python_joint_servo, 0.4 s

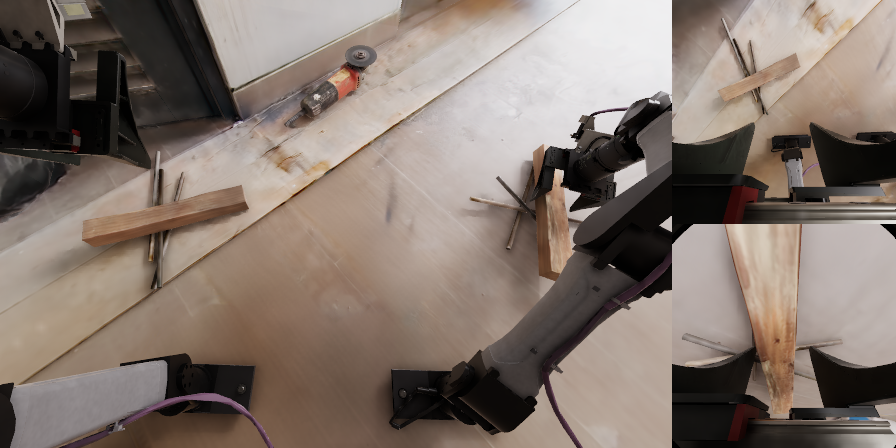R joints -36 144 130 -64 -3 -19, 401 -531 40, 19 -8 -98, -30 -95 2, 87. L joints 10 86 111 -88 6 10, 274 267 318, 45 -3 -89, -3 -100 1, 87. Camera 68 -15 578, 43 0 -90, 3 -100 1
right.servo_j([-0.636, 2.514, 2.264, -1.122, -0.047, -0.333])
right.gripper.move(0.087)
left.servo_j([0.174, 1.501, 1.934, -1.544, 0.102, 0.182])
left.gripper.move(0.087)

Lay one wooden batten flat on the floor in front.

right.servo_j([-0.631, 2.508, 2.259, -1.122, -0.073, -0.340])
